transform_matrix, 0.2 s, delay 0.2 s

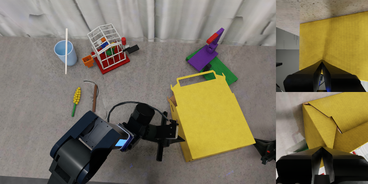R 281 -392 100, 58 59 -56, -36 80 48, 0. L 280 -139 99, -14 -92 -36, 99 -15 0, 0. Camera 138 -3 873, 39 2 -92, 2 -100 -2
right matrix: -0.733 -0.360 0.577 0.281 0.073 0.802 0.592 -0.392 -0.676 0.476 -0.562 0.100; gripper: 0.000
left matrix: 0.055 0.988 -0.143 0.280 0.357 -0.153 -0.921 -0.139 -0.932 0.000 -0.362 0.099; gripper: 0.000

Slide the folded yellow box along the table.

right matrix: -0.738 -0.351 0.577 0.277 0.069 0.811 0.581 -0.391 -0.671 0.469 -0.574 0.101; gripper: 0.001
left matrix: 0.060 0.987 -0.148 0.281 0.370 -0.160 -0.915 -0.135 -0.927 0.000 -0.375 0.096
